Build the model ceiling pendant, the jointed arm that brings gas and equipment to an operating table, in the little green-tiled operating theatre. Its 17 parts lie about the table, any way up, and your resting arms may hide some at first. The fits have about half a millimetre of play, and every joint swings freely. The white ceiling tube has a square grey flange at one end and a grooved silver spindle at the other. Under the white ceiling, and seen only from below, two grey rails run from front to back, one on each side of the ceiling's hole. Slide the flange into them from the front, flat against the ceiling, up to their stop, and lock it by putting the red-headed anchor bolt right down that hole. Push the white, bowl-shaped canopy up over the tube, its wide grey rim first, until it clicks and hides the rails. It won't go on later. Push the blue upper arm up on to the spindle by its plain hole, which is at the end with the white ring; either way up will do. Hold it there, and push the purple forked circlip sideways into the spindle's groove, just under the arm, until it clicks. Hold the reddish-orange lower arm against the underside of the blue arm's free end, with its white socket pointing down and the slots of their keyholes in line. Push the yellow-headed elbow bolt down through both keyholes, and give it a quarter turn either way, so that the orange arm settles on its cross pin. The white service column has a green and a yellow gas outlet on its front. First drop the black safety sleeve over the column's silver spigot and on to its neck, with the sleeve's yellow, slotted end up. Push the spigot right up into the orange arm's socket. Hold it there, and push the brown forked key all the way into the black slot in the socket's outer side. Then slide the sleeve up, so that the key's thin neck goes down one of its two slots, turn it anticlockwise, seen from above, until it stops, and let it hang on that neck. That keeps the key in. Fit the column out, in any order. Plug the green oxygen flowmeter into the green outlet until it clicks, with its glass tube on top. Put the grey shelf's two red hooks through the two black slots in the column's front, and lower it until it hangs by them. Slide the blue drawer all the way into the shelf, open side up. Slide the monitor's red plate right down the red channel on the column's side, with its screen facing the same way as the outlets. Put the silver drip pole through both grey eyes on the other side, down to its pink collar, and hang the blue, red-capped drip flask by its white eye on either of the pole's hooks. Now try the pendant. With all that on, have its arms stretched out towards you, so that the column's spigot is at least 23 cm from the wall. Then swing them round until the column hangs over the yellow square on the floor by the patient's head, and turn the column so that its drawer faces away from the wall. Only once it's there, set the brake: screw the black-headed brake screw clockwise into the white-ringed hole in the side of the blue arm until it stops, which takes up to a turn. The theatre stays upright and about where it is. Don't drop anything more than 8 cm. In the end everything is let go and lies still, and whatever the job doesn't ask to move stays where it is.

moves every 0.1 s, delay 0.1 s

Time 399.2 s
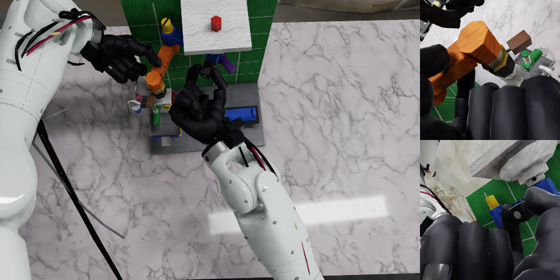C573 R498695345534465587593502465015e554722222 L475706352596497472504600503019e425656278

R499501500507499518490
R499501500507500518490
R499501500507500517490
R498500501506499517490
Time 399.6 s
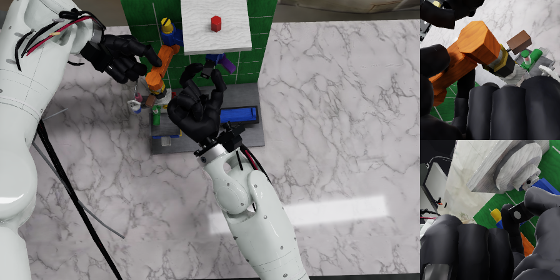C573 R499695345543466584589530467015e548722222 L475706352596497472504600503019e425656278

R498500501506499518490
R498500501507500518490
R498500501507500518490
R498500501507499517490
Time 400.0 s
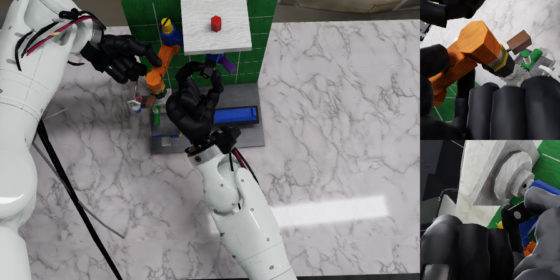C573 R499695345551471581578555471015e542721224 L475706352596497472504600503019e425656278

R498500501507499517490
R498500501507499517490
R498499501507499518490
R498499501507499518490
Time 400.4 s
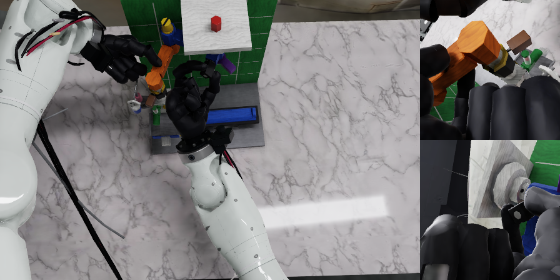C573 R499695345557477579561576478015e535719229 L475706352596497472504600503019e425656278

R498499501507500517490
R498499501504500510528
R497499501501499503528e503498508
R498499500500500500518e507500505
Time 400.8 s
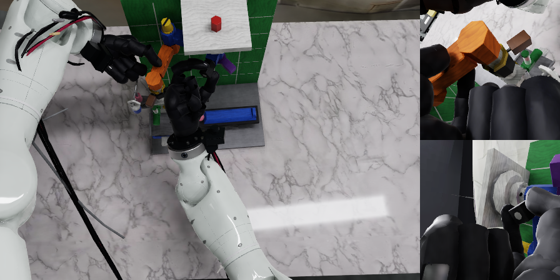C573 R499695345560483578548586482032e531716234 L475706352596497472504600503019e425656278

R499498500
R499498500
hold
hold
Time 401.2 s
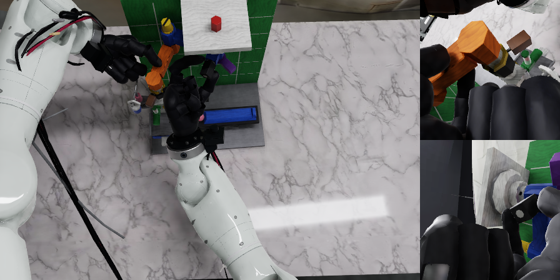C573 R499695345561482578548586482034e533717233 L475706352596497472504600503019e425656278

R499499500498494501500
R499500500494488502500
R500501498493486503500
R500500497493487503500
R500500497493487502500e524507489
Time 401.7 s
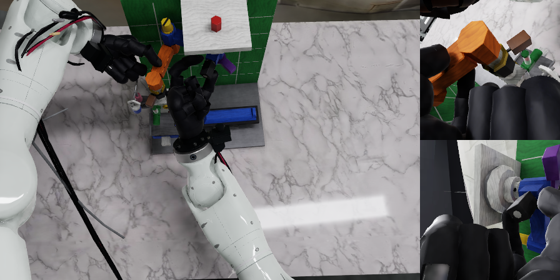C573 R498696346546493589548586482034e539719229 L475706352596497472504600503019e425656278

R499500497493486502500e522505489
R499499497487492481500
R500498498482499459500
R504494496482501452500e532502487
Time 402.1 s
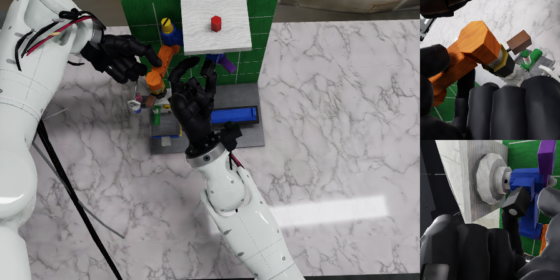C573 R498698346536501593572563472034e550721226 L475706352596497472504600503019e425656278

R500491495483499452500e525498501
R503492497482500453500
R503489499483500452500
R497486498483499452500
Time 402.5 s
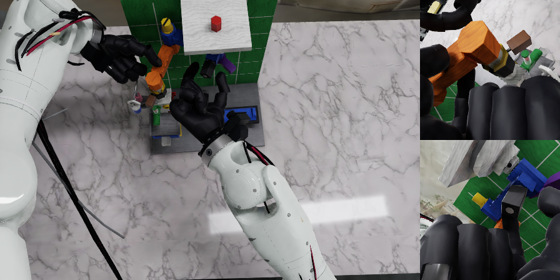C573 R499699345536502593593490465034e563717233 L475706352596497472504600503019e425656278

R496487499483499451500
R495488500492498471500e510468549
R496490502500498492500e498491513
R498502499
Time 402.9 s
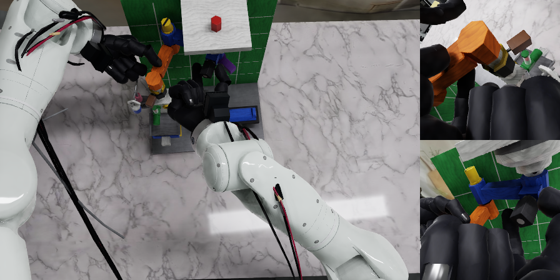C573 R498696345534499594580448470034e570706252 L475706352596497472504600503019e425656278

hold
hold
hold
R500502500503500498500
R501503501505500497500
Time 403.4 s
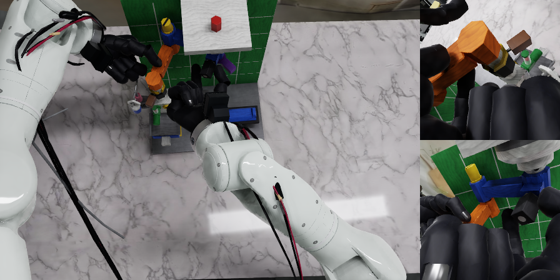C573 R498695345535498594580448469034e569707251 L475706352596497472504600503019e425656278

R500504500503499497491
R500503500502499498491e495507493
R501501500501500499468e494506494
R500503499499500500472
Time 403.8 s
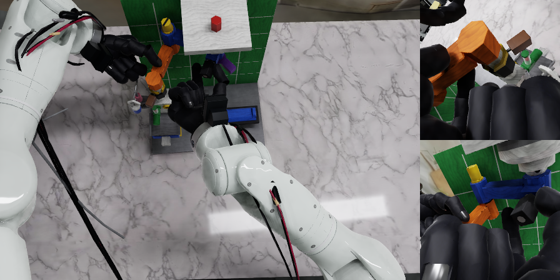C573 R499696346534493594578447468016e569708250 L475706352596497472504600503019e425656278

R499501500500500500489
R499501500500500500489
R500501500500500500489
R500501500502500507490
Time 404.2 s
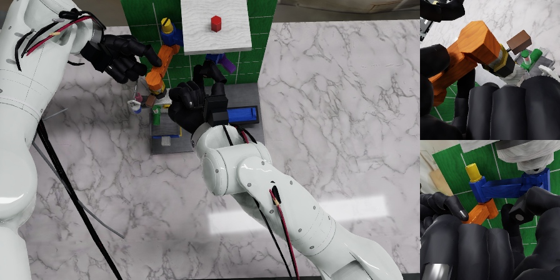C573 R499696346534493594579447468015e568710248 L475706352596497472504600503019e425656278

R500500500504499514490
R500500499504499518490
R500500499504499518490e484519471
R500500500505500518490
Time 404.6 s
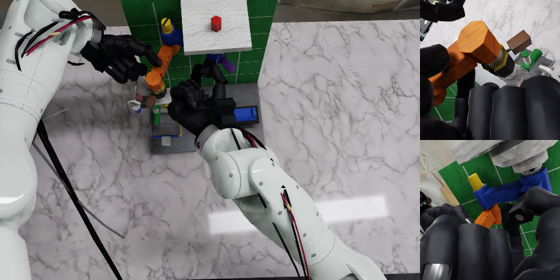C573 R499696346534495594588468466015e565715240 L475706352596497472504600503019e425656278

R500500500505500518490
R500500500504500518490
R500500499504500518490
R500500500505499517490
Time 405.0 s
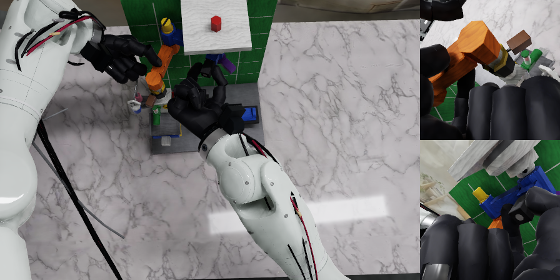C573 R499696346535499594593494465015e559720230 L475706352596497472504600503019e425656278

R500501500506499517490
R500501500507500517490
R500501500507500517490
R500500500506500517490
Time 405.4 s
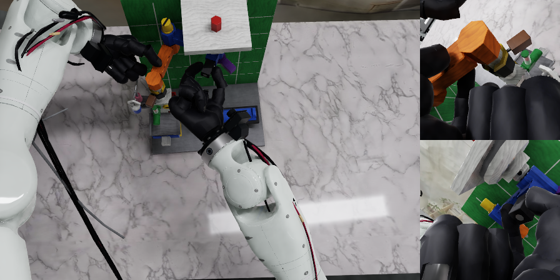C573 R499696346534498594592520466015e554722224 L475706352596497472504600503019e425656278

R501500500506500517490
R501500500506500517490
R501500500507500517490
R501500499504500510490e486501494
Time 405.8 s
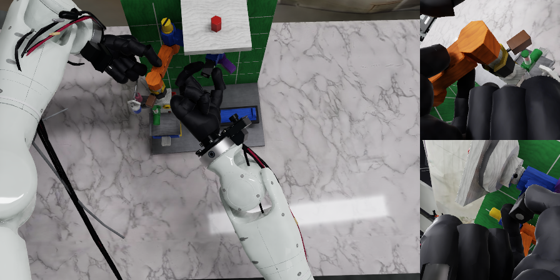C573 R498696346534499594584544470014e550722221 L475706352596497472504600503019e425656278

Re491500496
R502499500
hold
hold
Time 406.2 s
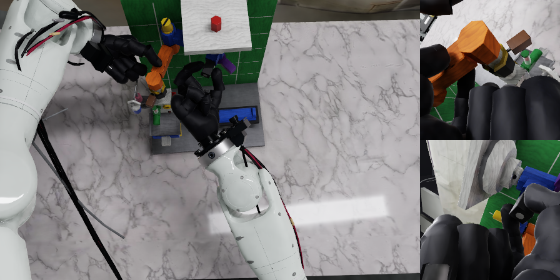C573 R498696346534499594583547470014e547722220 L475706352596497472504600503019e425656278

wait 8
R502499499500501500525
R502499499500501500525
R501500500501501500516
hold
hold
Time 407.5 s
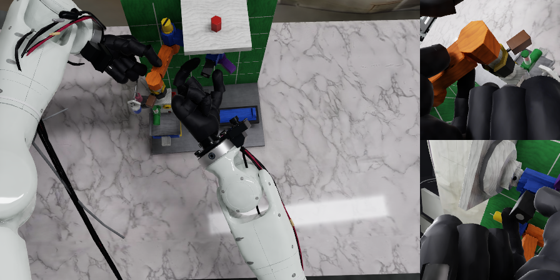C573 R499696346535499594583547470031e547722219 L475706352596497472504600503019e425656278

hold
hold
L500500500500500500522
L500500500500500500522
L500500500500500500515
